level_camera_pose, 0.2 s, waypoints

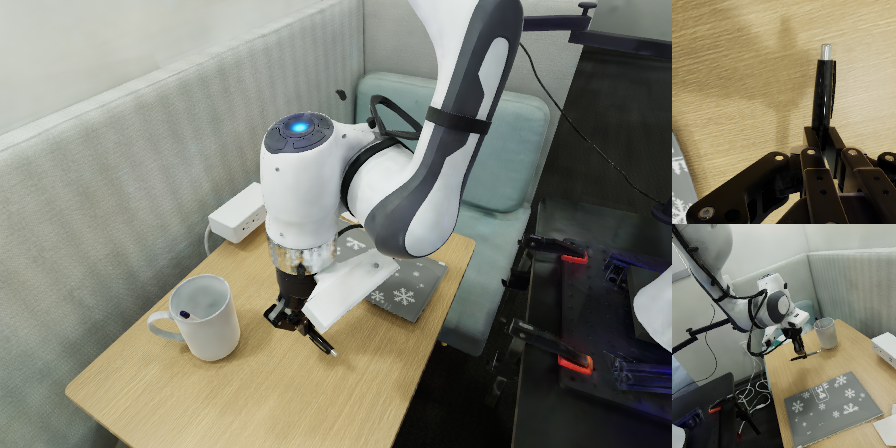R -48 539 360, -3 100 1, -70 -1 -71, 11. Camera 604, 0 67 74, 100 0 0
R488635340497600501430499429011

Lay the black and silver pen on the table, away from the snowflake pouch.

R490634340500600500430500428000
